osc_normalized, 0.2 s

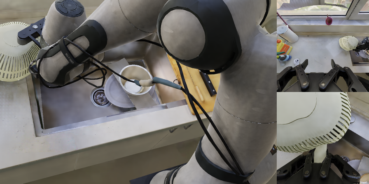R 507 -56 245, 11 19 -98, 57 -81 -10, 48. L 351 404 614, 48 -1 -88, -1 -100 1, 89. Camera 4 -8 1073, 37 -37 -85, -31 -92 26

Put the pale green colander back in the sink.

[0.002, -0.001, -0.001, 0.000, 0.000, 0.000, 0.14, 0.000, 0.000, 0.000, 0.000, 0.000, 0.000, -1.00]
